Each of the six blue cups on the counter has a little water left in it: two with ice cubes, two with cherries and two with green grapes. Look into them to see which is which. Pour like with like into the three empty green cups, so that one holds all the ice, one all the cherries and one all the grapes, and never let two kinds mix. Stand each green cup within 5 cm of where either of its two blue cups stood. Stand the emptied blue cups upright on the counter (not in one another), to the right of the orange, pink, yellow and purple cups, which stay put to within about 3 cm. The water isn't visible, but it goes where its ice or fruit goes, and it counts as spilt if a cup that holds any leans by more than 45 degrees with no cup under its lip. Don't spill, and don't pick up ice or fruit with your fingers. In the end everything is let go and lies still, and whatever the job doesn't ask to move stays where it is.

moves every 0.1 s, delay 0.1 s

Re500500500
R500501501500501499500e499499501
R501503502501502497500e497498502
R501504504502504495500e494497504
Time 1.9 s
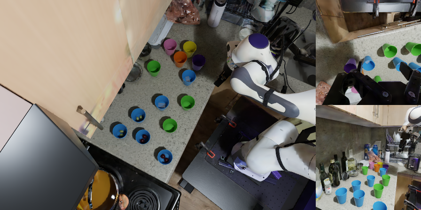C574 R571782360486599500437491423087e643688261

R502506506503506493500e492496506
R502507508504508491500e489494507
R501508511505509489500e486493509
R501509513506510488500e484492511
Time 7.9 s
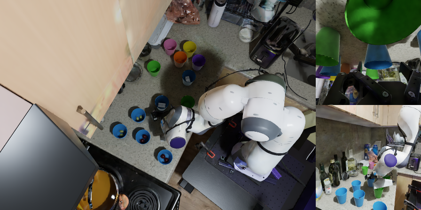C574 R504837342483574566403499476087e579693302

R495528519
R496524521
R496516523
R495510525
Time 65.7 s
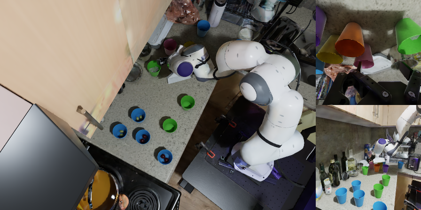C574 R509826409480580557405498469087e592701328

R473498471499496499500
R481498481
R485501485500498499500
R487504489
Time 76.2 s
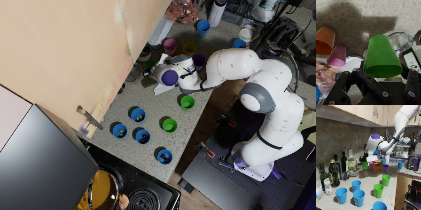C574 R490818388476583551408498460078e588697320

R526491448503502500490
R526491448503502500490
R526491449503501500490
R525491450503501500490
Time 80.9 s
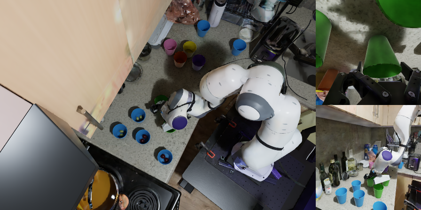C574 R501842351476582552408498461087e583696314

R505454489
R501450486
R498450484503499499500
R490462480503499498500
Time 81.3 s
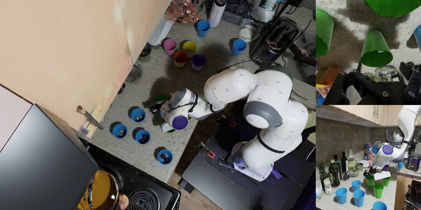C574 R500830347476582552407496462087e586691307

R483475476502498498500
R476488471502498497500
R471496469502499497500
R467499470502500497500
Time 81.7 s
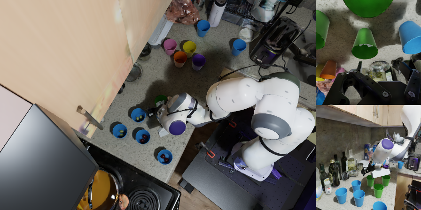C574 R494824339475581552408496461087e588688300

R462503470502500497500
R461508472501500497500
R470510480500500497500
R474514484500500497500
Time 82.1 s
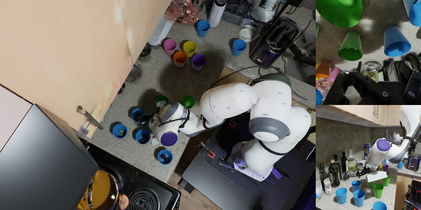C574 R485824329474581553408497461087e583690300

R477516487500501497500
R478516488500501497500
R479514488
R484511491
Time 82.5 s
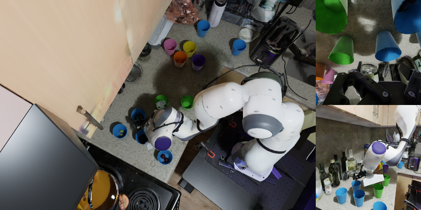C574 R480827326475581553409498460087e579693303

R486510493
R488509494
R488508494
R489508494
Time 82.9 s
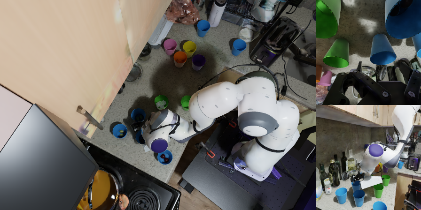C574 R478829324475582552409498460087e576695305

R489508494
R489509494
R490507496
R492506498
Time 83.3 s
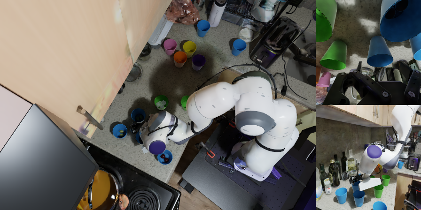C574 R476830322475582552408498460087e574696305

R494504499
R495503500
R495503500
R495502500
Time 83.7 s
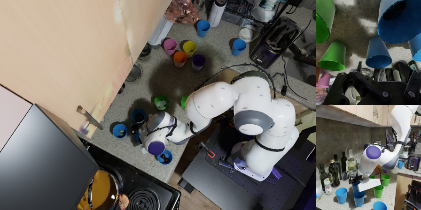C574 R475831322476582552408498460087e573697306

R495503499
R497502499
R498502499
hold
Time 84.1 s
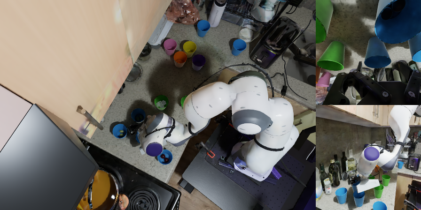C574 R474832322477581553408499461087e572698306

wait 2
R501499501
R502499501
R502499500
R502499500
R502499500
R502499500
R502499500
R502499500
R502499500
R502499500
R502499500
R502499500
R501499500
R500504502
R498510504
R495518506
R492526509
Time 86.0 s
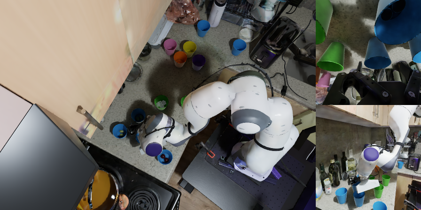C574 R475832322477582553408499461087e571699307

R490532510
R487535511
R484533513
R482529515
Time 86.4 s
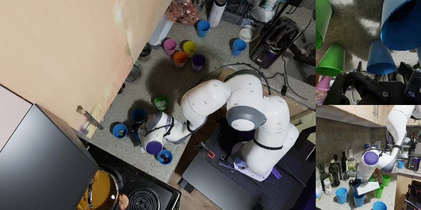C574 R475839325478582553408500461087e569702310

R481522518
R480517520
R481513518
R483511516
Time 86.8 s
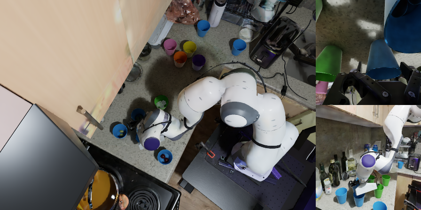C574 R472843330478582553407499463087e566706313

R486510510
R489510506
R491510504500497500460
R491509503500497499460
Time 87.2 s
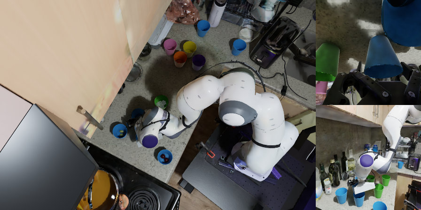C574 R471843332478581554407498464084e566707314

R492509503500497499460
R493509502500497499460
R495509501500498499460
R498509499499499499460
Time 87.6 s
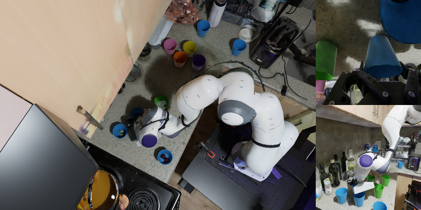C574 R469843333476581554408499462078e565708315

R500509498
R501510498
R501509498
R501509498
R502501498
R502493498
R503479497
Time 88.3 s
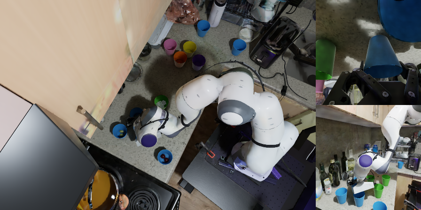C574 R468843333476581554408499461078e565708315

R504464497
R505446497
R507433497
R511432497
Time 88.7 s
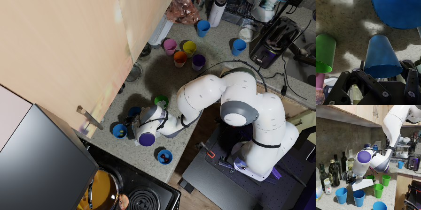C574 R466834333477581553408499461078e568704312

R516437497
R518457496
R518475496
R516488496
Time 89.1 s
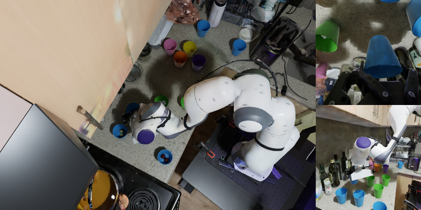C574 R466819333476580554408499461078e575697307

R514495496
R512496496
R509495498
R506494499
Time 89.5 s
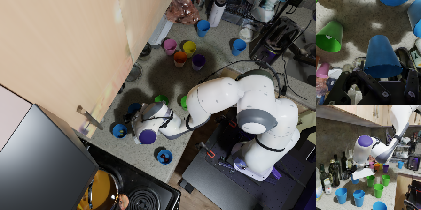C574 R469819333477582553408499461078e577695306

R503495499
R501497499
hold
hold
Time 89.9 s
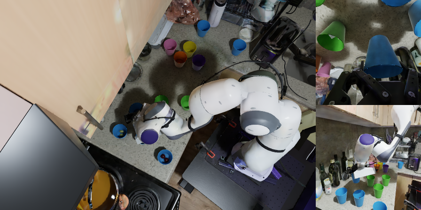C574 R470817332477581553408499461078e578694305

R498501500
R498501500
R498501500
R498501500
R498501500
R498501500
R498501500
R498501500
R498501500
R498501500
R498501500
R498501500
R498501500
R498502500
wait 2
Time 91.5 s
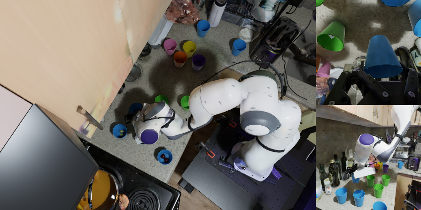C574 R470818332477582553408499461078e578694305

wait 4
R508498501501502500490
R516498502501505500490
R531497504501510500490
R546496507501516500490
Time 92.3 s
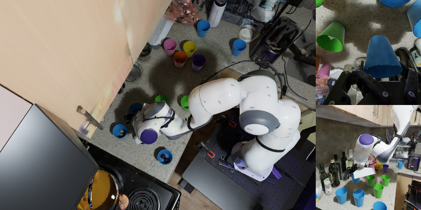C574 R471819332478582552407499463078e579694305

R554493509502518500490
R560490510503519501490
R563489510504520501490
R564490510504521500490
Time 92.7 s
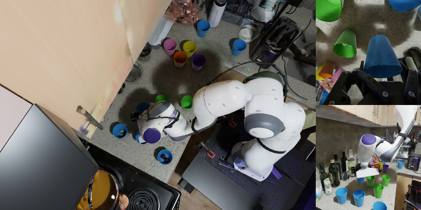C574 R483819334487583554402499478078e582691301

R565490510503521500490
R565491510503521500490
R564491511502521501490
R564491510499521501490
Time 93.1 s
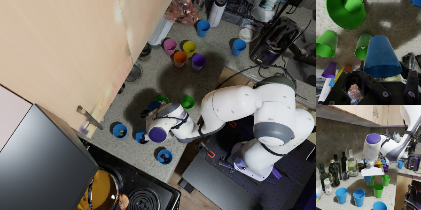C574 R498819336498584554400500496078e588687295

R564491509495521501490
R561491507489520502490
R558491507485518504490
R555491507483516505490
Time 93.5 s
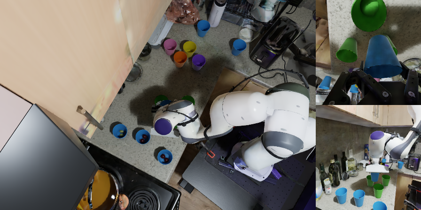C574 R513819337508590543402501518078e595684288

R554492507483515506490
R550494505483515507490
R546496503483515508490
R536498501483515509490
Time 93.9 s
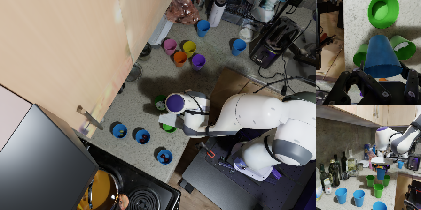C574 R527818339508597521406501534078e602682281

R528499498483515509490
R517501496483515510490
R509502495482515510490
R504504495482515511490
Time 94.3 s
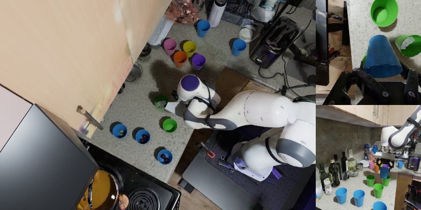C574 R532818340499600502413498549078e605681281

R502506496481515511490
R501508496480515511490
R499509496480515511490
R496511497480515512490
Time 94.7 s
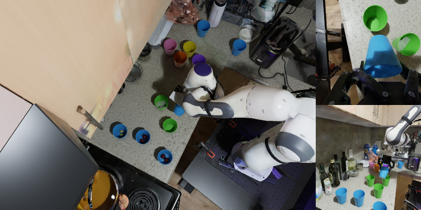C574 R532819341484598486422496563078e605682284

R493511496480515513490
R492513496481515514490
R491514496481514515490
R492514497482514517490
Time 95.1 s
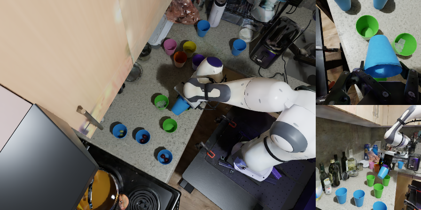C574 R530823341466590474434497575078e603682291

R492513498482513518490
R494511500482511519490
R496509501481509520490
R498504503481506522490
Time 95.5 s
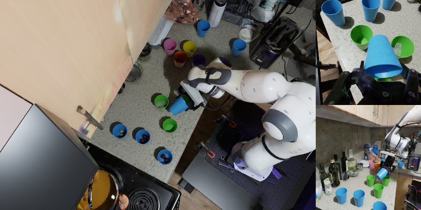C574 R529827341446577466444498583078e600685299

R500501504481503523490
R502498504482502524490
R503497504482501524490
R503496503482501524490
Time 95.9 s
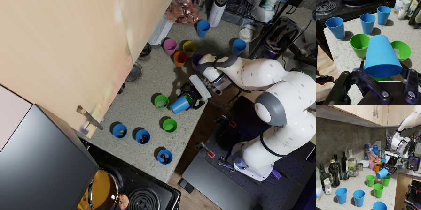C574 R530827342430557456446498584078e599689310

R503496503481500524490
R503495503481500525490
R504495503481500525490
R505495503481500524490
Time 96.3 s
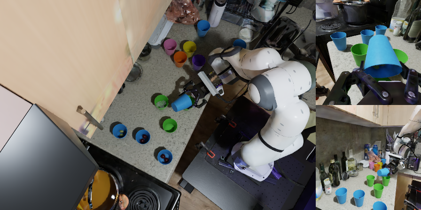C574 R531825343419531450446498584078e599697324

R506496503481500523490
R506497502483499519490
R505497501485498516490
R504497498489497510490
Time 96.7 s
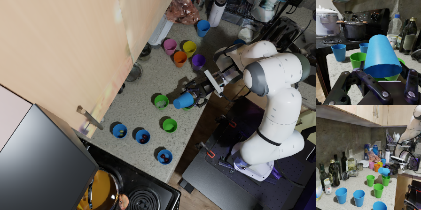C574 R532825345414508449449498586078e600707337

R503495495492497506490
R503494493494496503490
R503491492495496502490
R504491492496496502490
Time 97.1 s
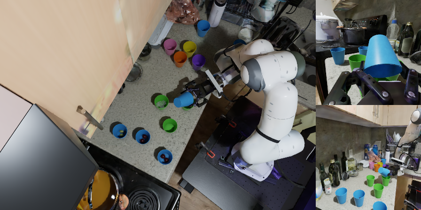C574 R531826346414502449449498586078e600711341

R505492491495497501490
R505494493496498500490
R504496495496499500490
R502498497497499499490
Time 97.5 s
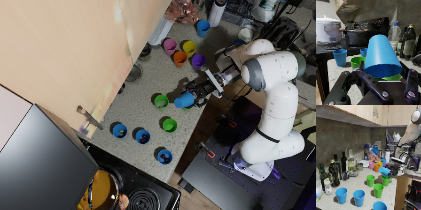C574 R532824345415500447447499585078e601712341

R501499497e496500499
hold
hold
hold
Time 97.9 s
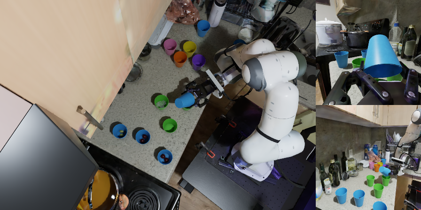C574 R533824344416499446446501584078e601712341

hold
hold
hold
hold
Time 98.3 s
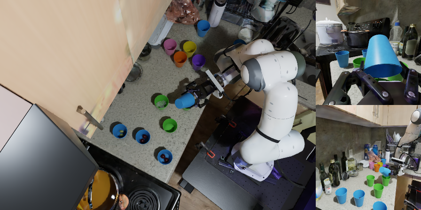C574 R533824343416500446446501584078e600712341

R499499502
R499499503
R499499503
R499499502
R498498502
R498498502
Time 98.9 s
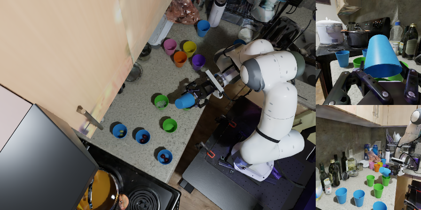C574 R533824344416500446446501584078e600712341

R499499501
hold
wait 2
R498499499503500496490
R497498498505500492490
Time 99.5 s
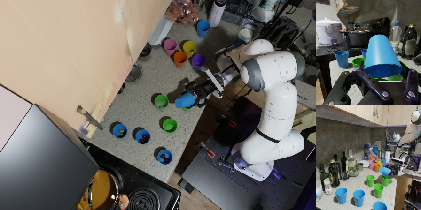C574 R532824344416500446446501584078e600710340

R495499496510500485490
R494500494513500479490
R496499496515501475490
R498497499515501474490
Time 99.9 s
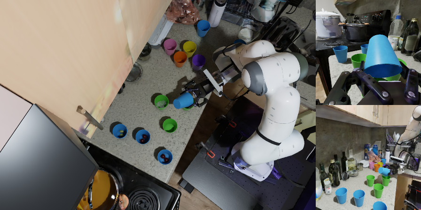C574 R531825344417517447446500584078e599703332

R505496509516503473490
R510496519516504473490
R517497528515505473490
R523498534515504473490
